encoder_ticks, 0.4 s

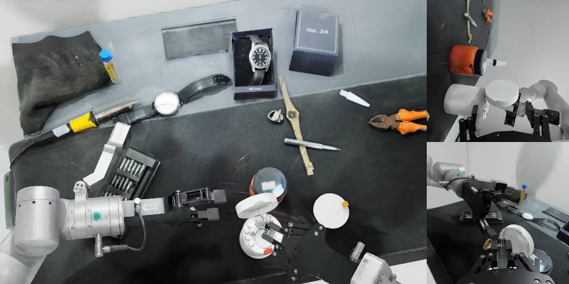R joints -3 79 -77 -135 10 -25 -34, 215 -63 136, 67 73 -12, 74 -66 13, 12. L joints -11 49 40 -102 -132 59 0, 275 15 117, -7 -99 -15, 13 -16 98, 70. Camera 137 41 817, 32 -6 -94, -19 -98 0
2016,2952,1173,518,2162,1762,1660,12,1922,2600,2503,893,551,2720,2051,70

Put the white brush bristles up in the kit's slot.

2033,2884,1176,541,2171,1803,1674,0,1922,2600,2503,893,551,2720,2051,70
